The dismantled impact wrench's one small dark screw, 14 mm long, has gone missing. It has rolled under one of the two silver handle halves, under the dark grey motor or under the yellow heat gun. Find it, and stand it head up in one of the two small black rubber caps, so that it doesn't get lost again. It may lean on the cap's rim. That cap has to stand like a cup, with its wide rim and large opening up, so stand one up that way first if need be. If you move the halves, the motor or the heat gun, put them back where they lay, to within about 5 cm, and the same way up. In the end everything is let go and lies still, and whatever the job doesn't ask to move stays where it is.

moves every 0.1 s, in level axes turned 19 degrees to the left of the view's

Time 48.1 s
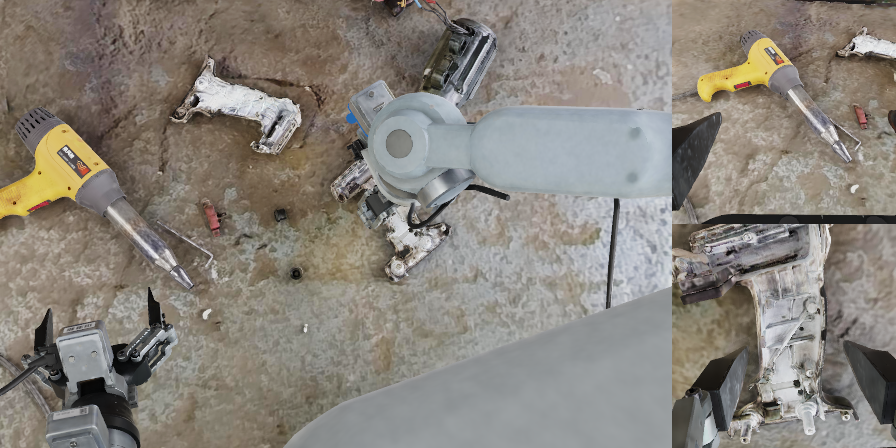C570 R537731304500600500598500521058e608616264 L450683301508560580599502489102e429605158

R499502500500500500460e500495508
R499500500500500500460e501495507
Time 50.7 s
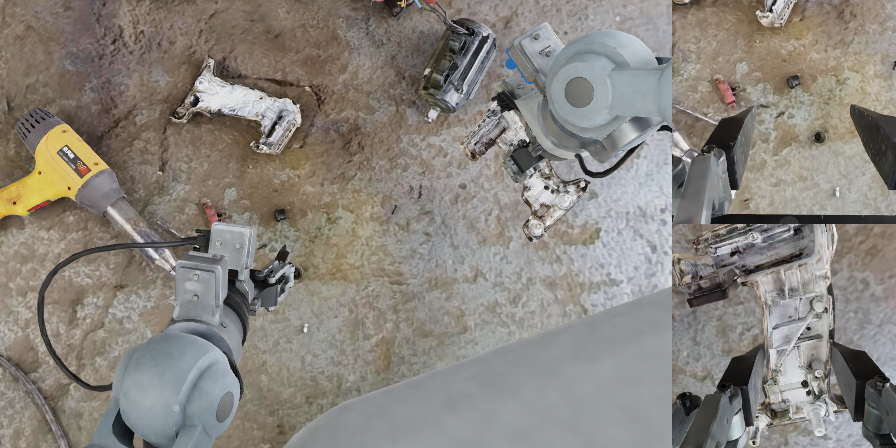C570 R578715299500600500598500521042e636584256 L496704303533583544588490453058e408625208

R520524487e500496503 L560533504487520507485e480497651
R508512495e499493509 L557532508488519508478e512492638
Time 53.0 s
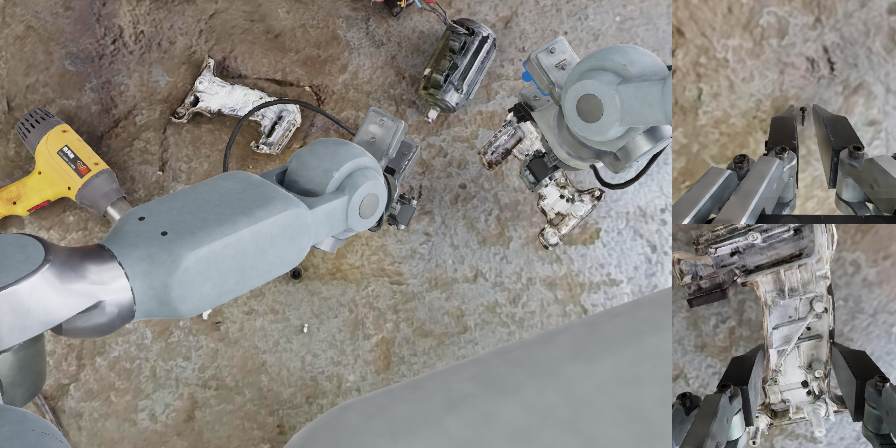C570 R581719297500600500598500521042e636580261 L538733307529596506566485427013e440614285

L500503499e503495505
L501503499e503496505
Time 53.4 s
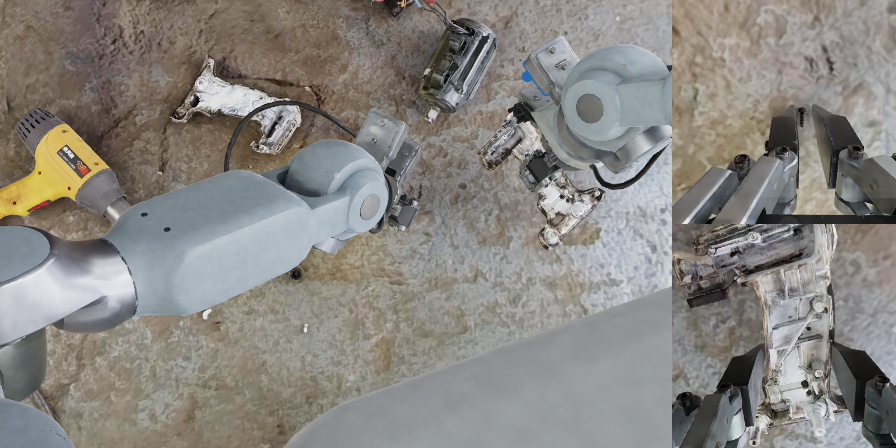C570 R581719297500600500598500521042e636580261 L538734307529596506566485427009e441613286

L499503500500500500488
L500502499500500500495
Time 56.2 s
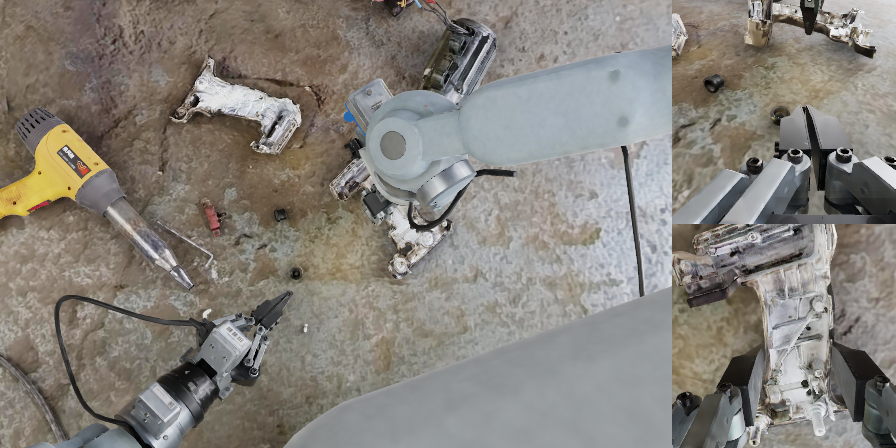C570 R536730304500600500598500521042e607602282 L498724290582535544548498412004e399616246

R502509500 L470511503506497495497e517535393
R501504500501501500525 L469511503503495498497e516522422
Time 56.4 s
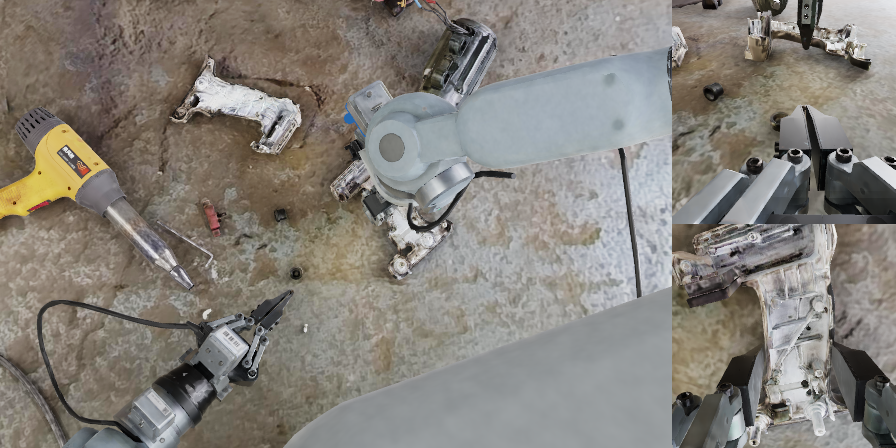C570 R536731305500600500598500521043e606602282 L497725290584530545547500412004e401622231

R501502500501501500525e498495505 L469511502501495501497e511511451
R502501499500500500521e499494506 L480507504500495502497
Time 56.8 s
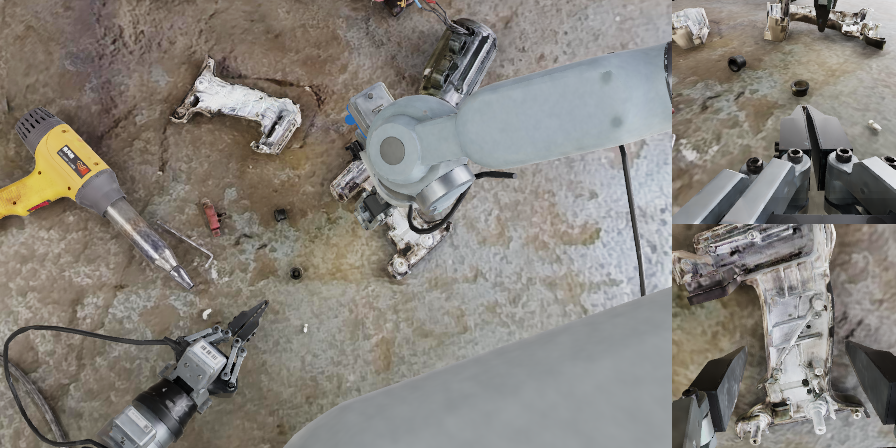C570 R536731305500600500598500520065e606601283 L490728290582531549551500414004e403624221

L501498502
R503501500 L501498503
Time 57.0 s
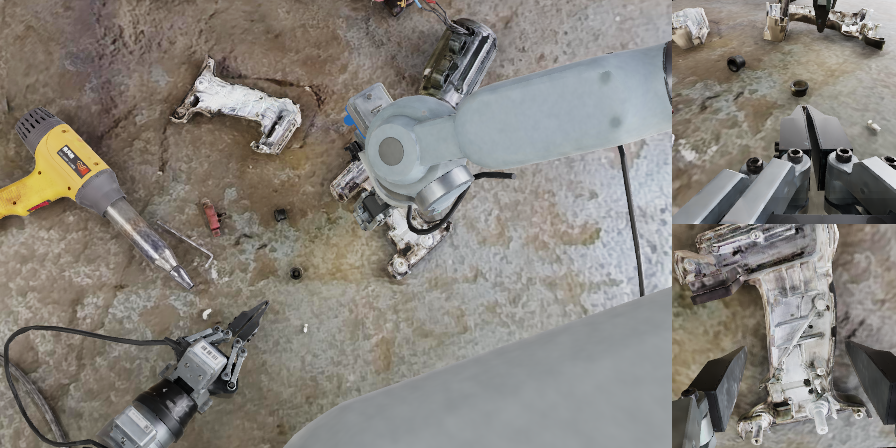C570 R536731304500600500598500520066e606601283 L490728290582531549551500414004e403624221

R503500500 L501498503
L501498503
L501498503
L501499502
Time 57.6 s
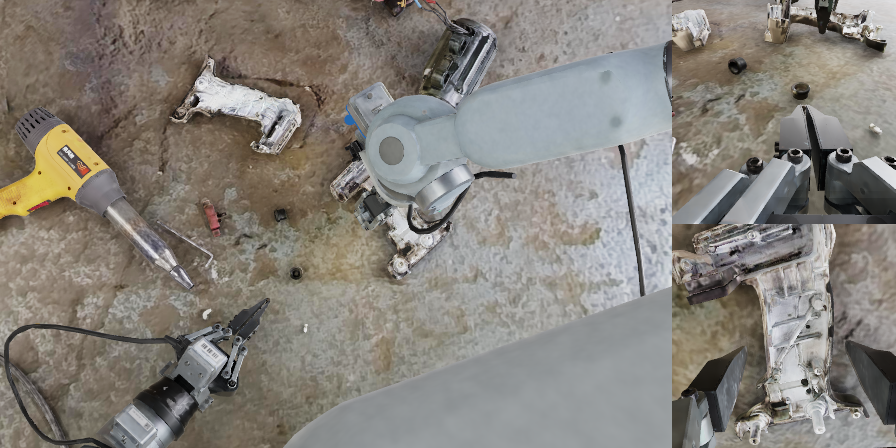C570 R537731305500600500598500521066e606601283 L490727291582531549551500414004e403624221

hold
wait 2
L505500503
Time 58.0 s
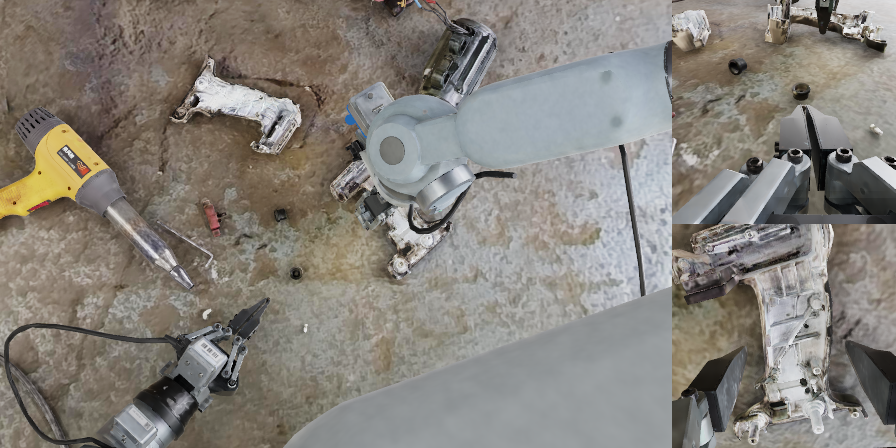C570 R537731305500600500598500521066e606601283 L490727291582531549551501414004e403624221

L510500505
L515499508
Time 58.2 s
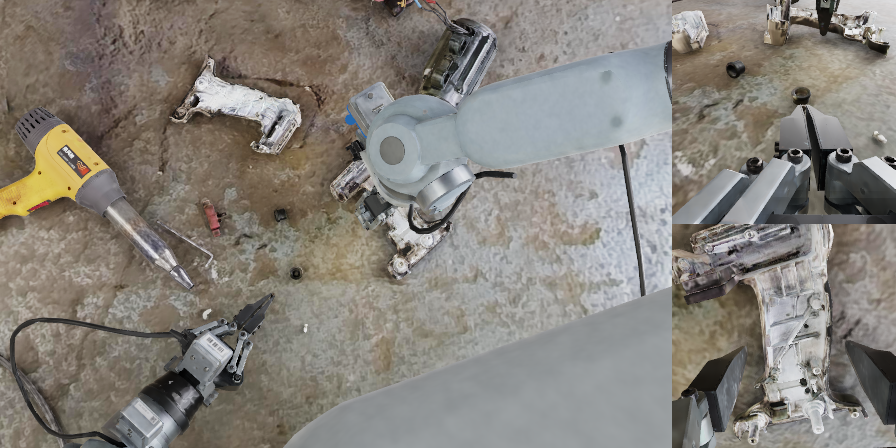C570 R537731305500600500598500521066e606601283 L493727292582531549551501414004e404625222

L517499509
L518499510e513509497
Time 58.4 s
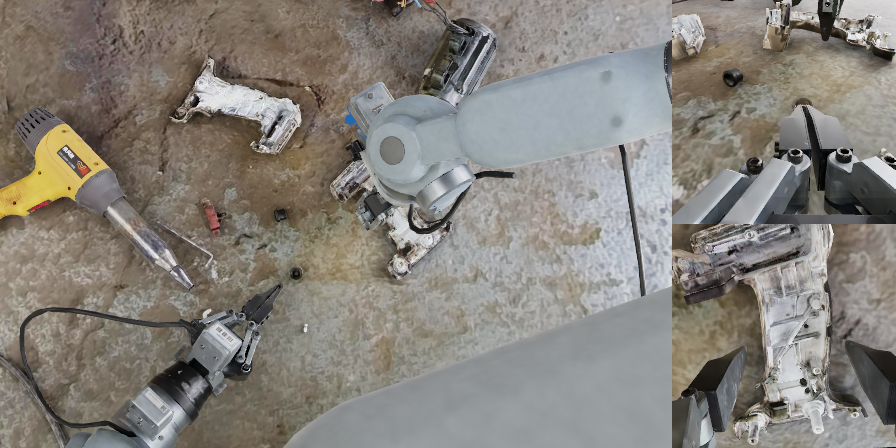C570 R537731305500600500598500521066e606601283 L496727294582531548551501414004e406626222

L518500509e514509496
L513501509
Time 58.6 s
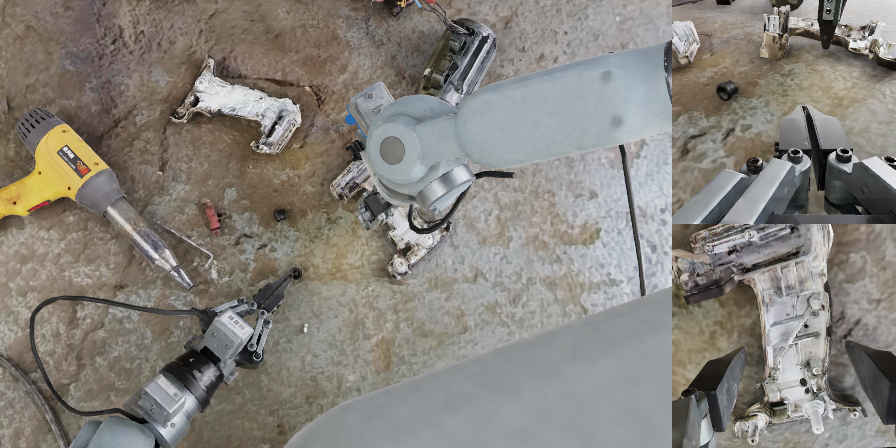C570 R537731305500600500598500521066e606601283 L500727296582531549551501414004e408628222

L510503506
L504506503
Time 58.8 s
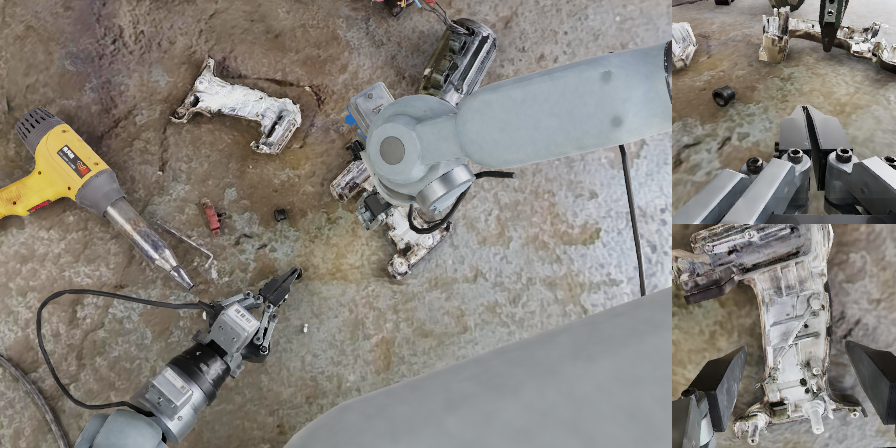C570 R537731305500600500598500521066e606601283 L502728297582531549551501414004e410629222

L501508501
L499507499e509505496
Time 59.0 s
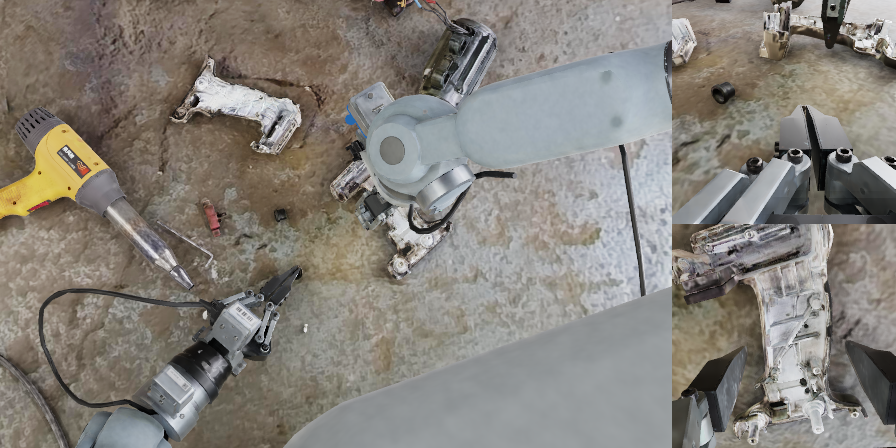C570 R537731305500600500598500521066e606601283 L503729297582531549551501414004e411630222

L499505499e508505494
L497503500
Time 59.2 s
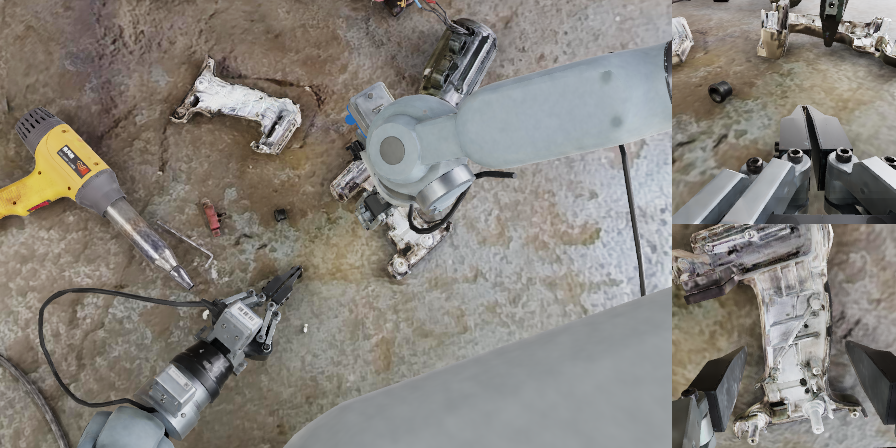C570 R537731305500600500598500521066e606601283 L503730297582531548551501414004e413630221

L497502499
L499501498
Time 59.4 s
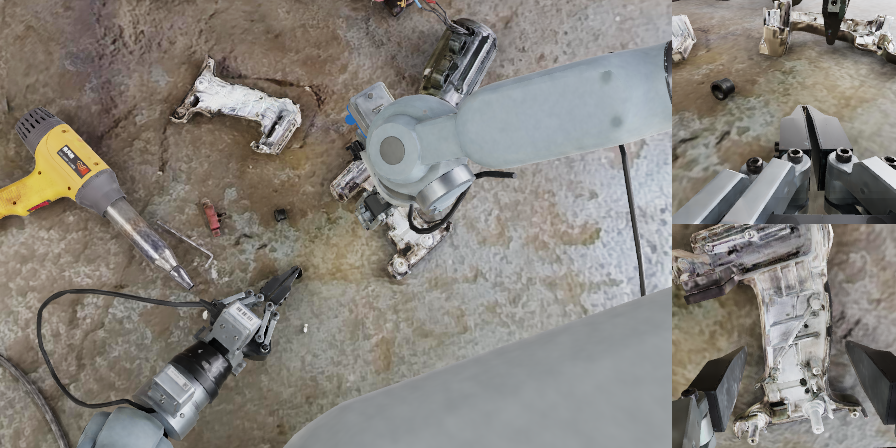C570 R537731305500600500598500521066e606601283 L502730298582531549551501414004e413630221

L500501498
hold
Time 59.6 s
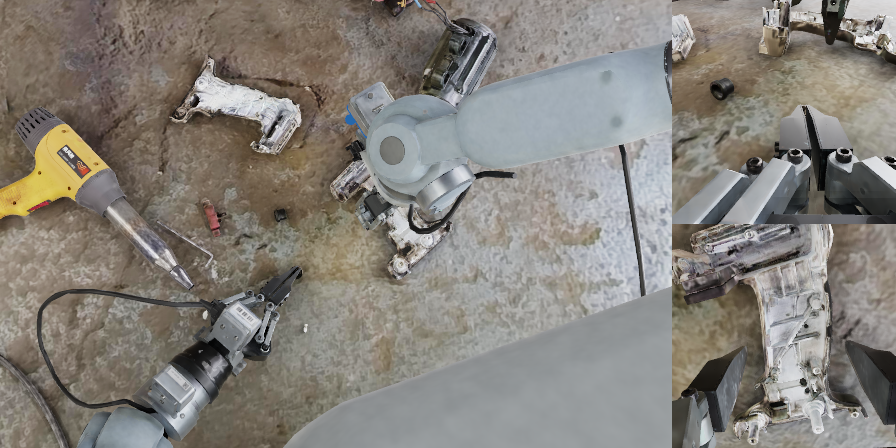C570 R537731305500600500598500521066e606601283 L502730297582531549551501414004e413630221

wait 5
R500487500 L499500500500501500514
R501473500 L500500500500501500510
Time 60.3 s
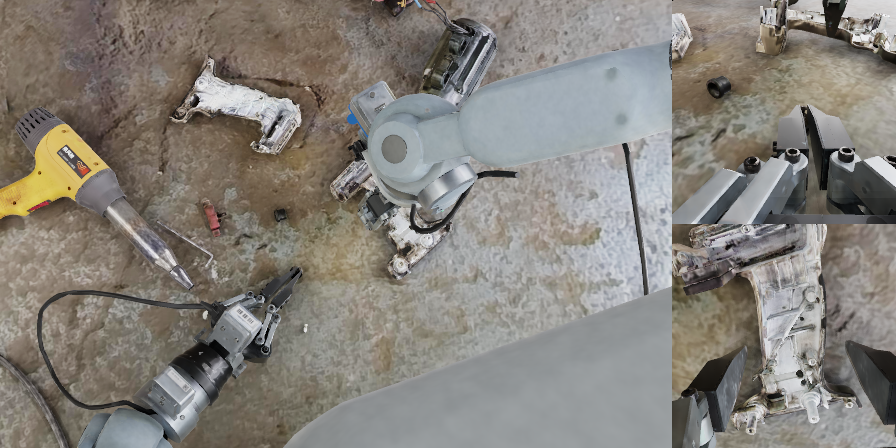C570 R538728304501600500598499520066e608599283 L502730297582531548550501414009e413630221

R509461503 L499500501500500500507
R519457502
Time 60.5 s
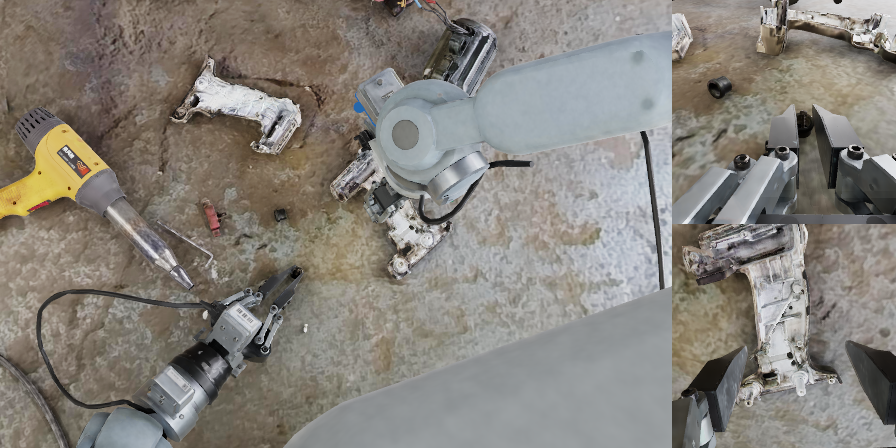C570 R541720304501600500598499520066e613595282 L502730297582531548550501414012e413630221

R538461502 L500497501
R548465502 L500494501e499499492
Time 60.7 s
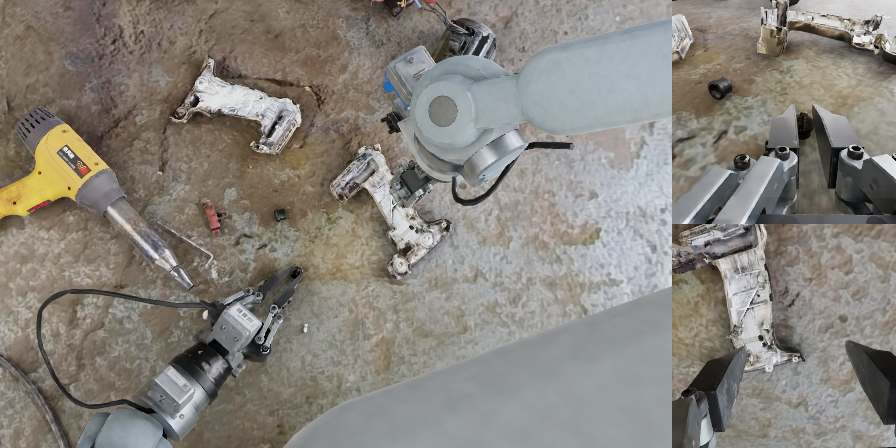C570 R550713304500600500598500520066e621588278 L502730297582531548550501414012e412630221

R554469502 L491486498e490493486
R552471501 L482479497
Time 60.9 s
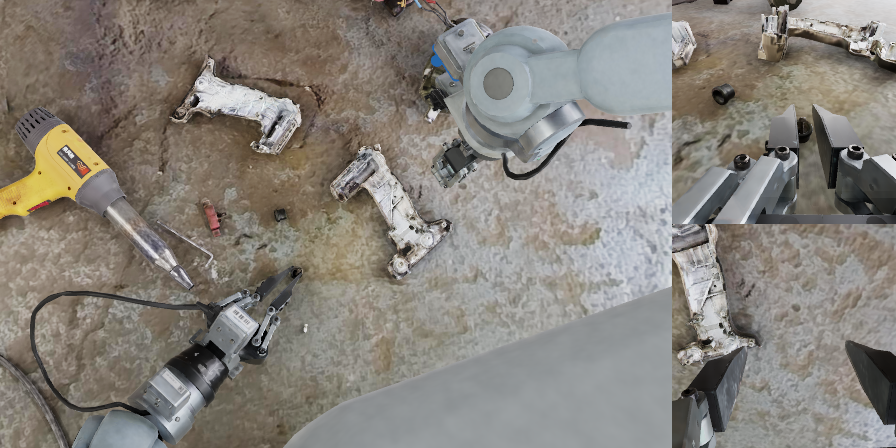C570 R559708304501600500598500520066e627582274 L501728296582531548550500414012e411629218

R538478501 L467473498
R525485502 L459469498
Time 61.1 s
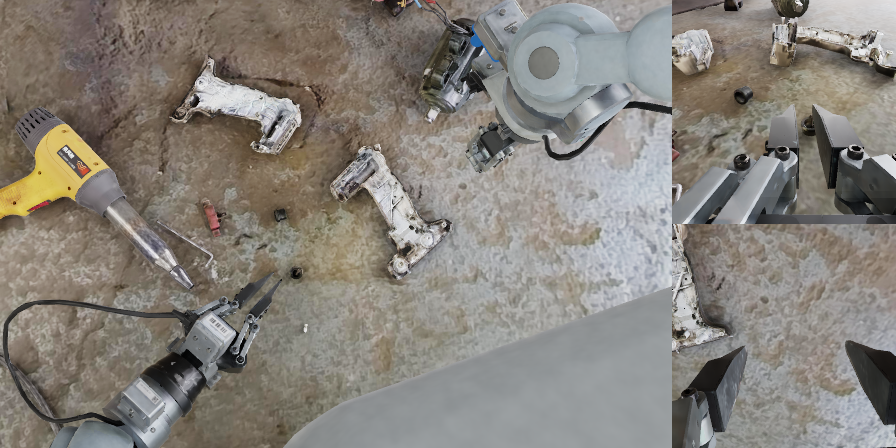C570 R568703304501600500598499520066e633577268 L495723296582531548551500414012e405625216

R509493501 L450469499
R503498501e500488506 L448469499e472472486
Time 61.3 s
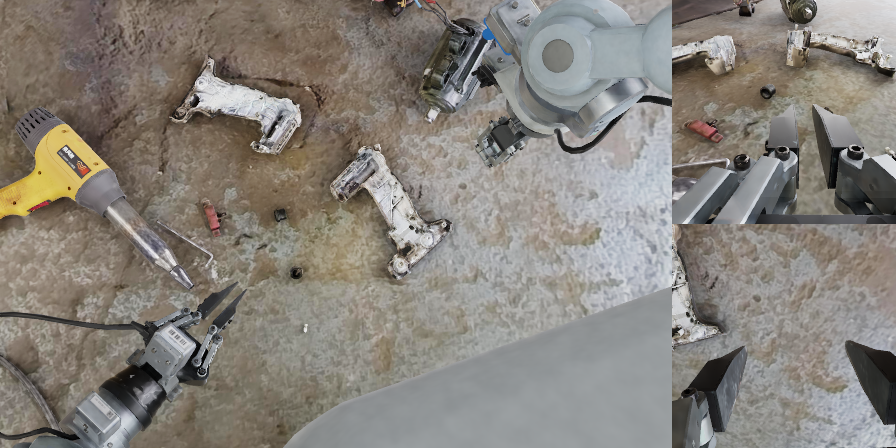C570 R571702304500600500598500520066e635574267 L482715295582531548550500414012e396618214

Re497488510 L447470500e476473485
L445471502
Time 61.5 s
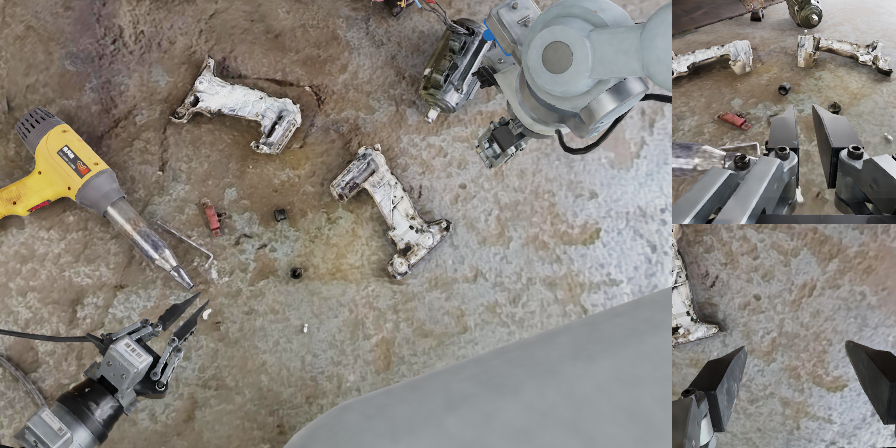C570 R571702304501600500598499520066e634572268 L471709295582531548551500414012e391612211

L448473502
R498500501 L453475500
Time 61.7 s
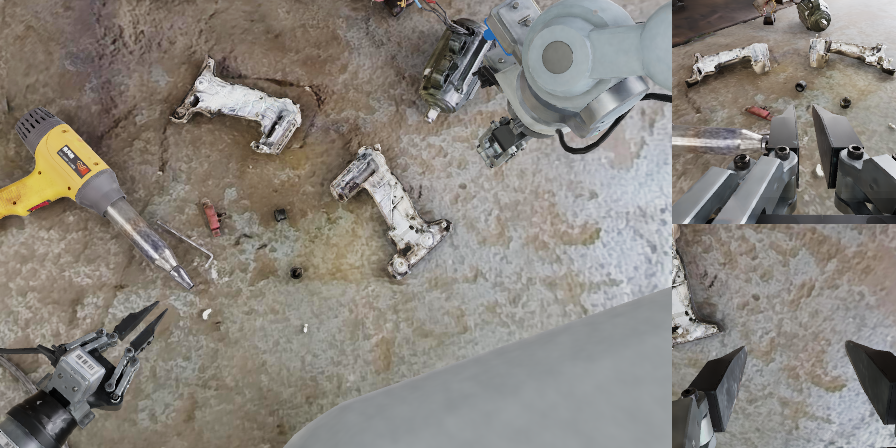C570 R571702304501600500598499520066e634572269 L460704296582531549551500414012e386606210

R498500501e497491508 L467482499e491486491
Re496489510 L478489499e499495488
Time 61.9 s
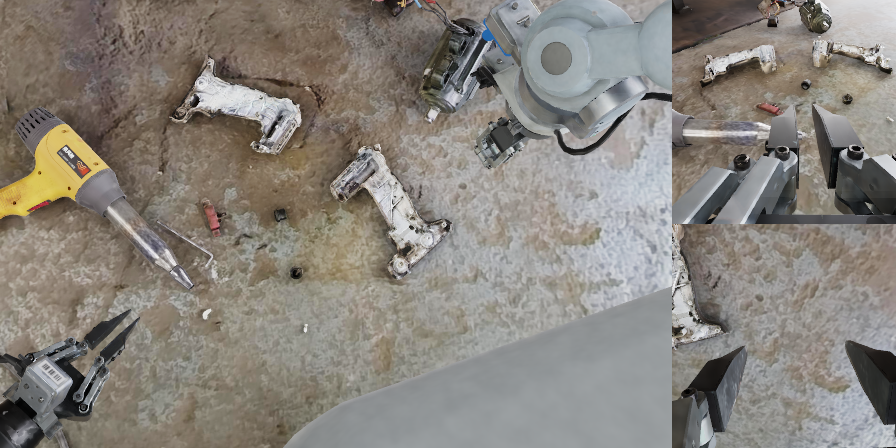C570 R570702304500600500598500520066e634571270 L455701295582531548550501413012e384603210

L490494501
L496498502
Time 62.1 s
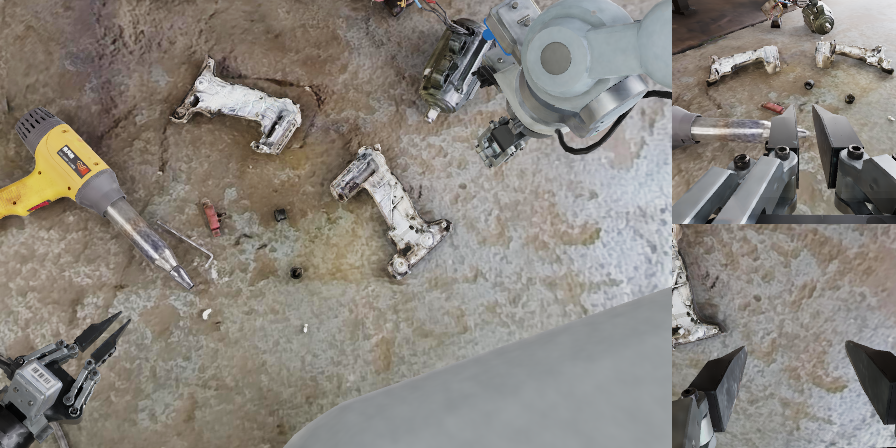C570 R571702305500600500598500521066e633570271 L452700295582531548551501414012e385603208

hold
hold
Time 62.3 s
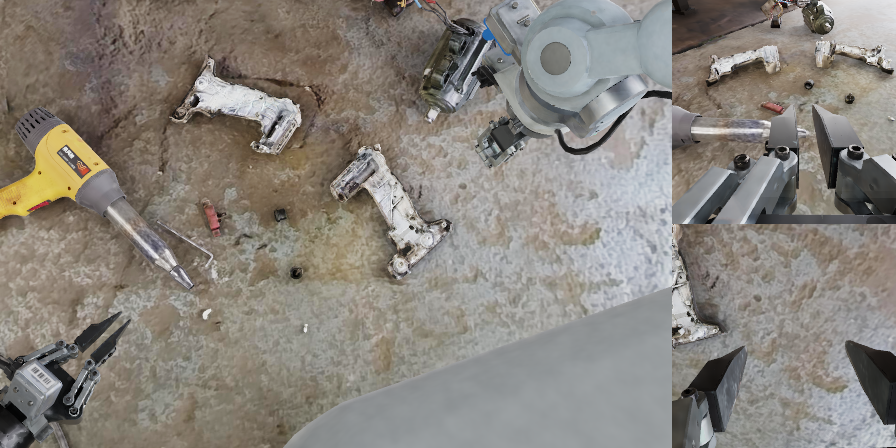C570 R571702305500600500598500521066e633570271 L452700295582531548551501414012e385603208

hold
hold
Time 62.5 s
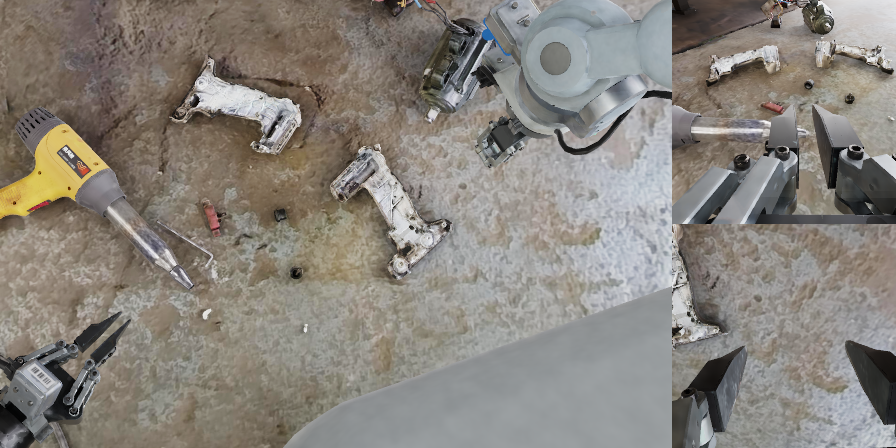C570 R570702305500600500598500521066e633570271 L452700295582531548551500414012e385603208

hold
hold
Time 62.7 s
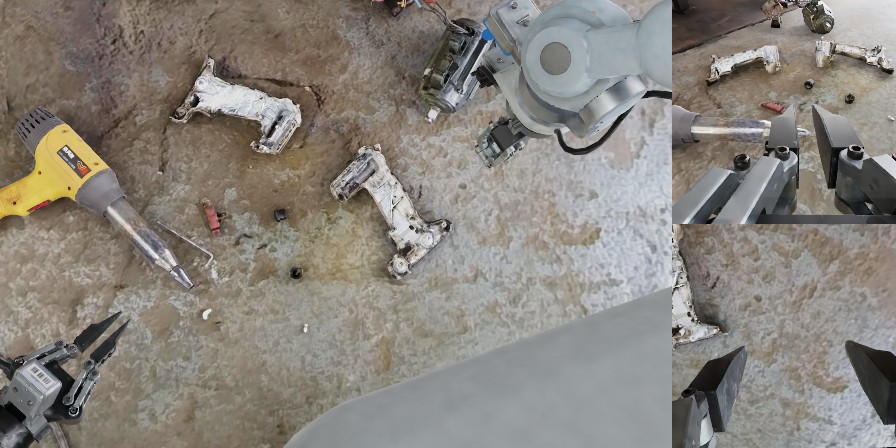C570 R570702305500600500598500521066e633570271 L452700295582531548551500414012e385603208

hold
hold
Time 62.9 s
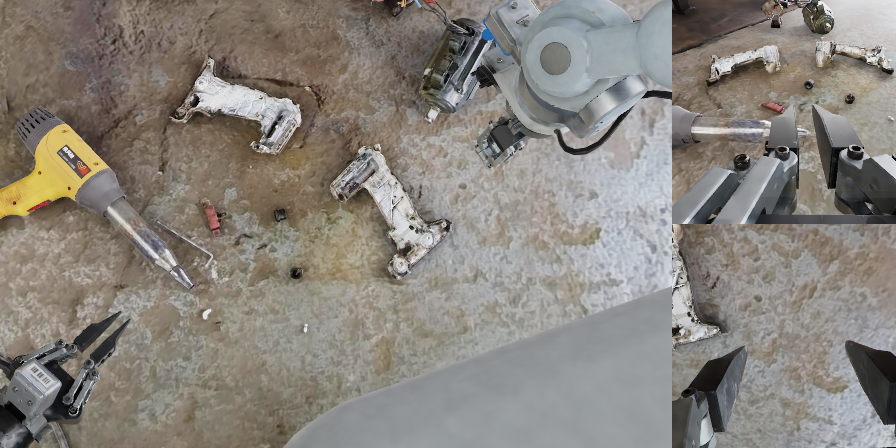C570 R570702305500600500598500521066e633570271 L452700296582531548551500414012e385603208

hold
hold
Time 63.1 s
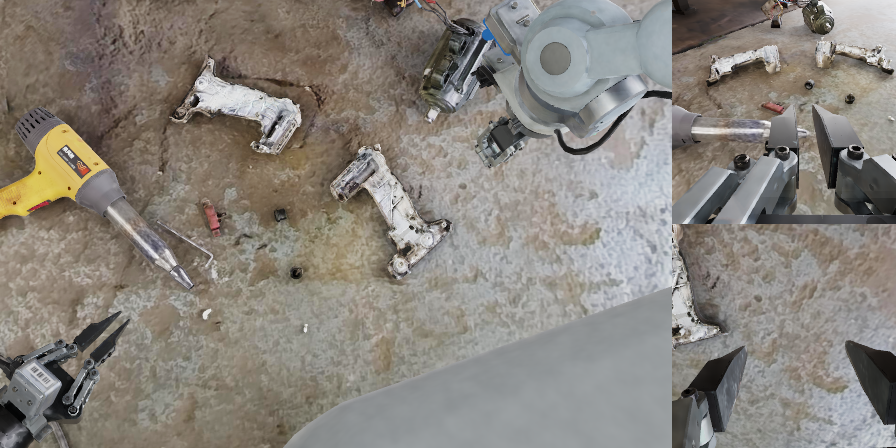C570 R570702305500600500598500521066e633570271 L452700296582531548551500414012e385603208

hold
hold
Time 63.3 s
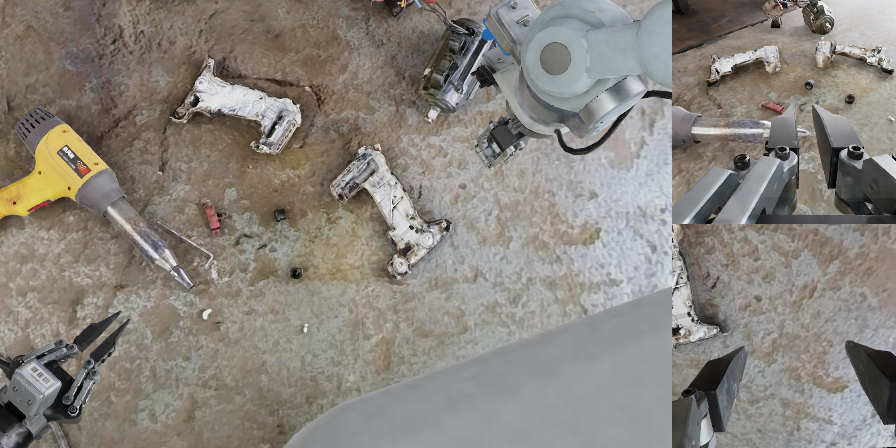C570 R570702305500600500598500521066e633570271 L452700296582531548551500414012e385603208

done
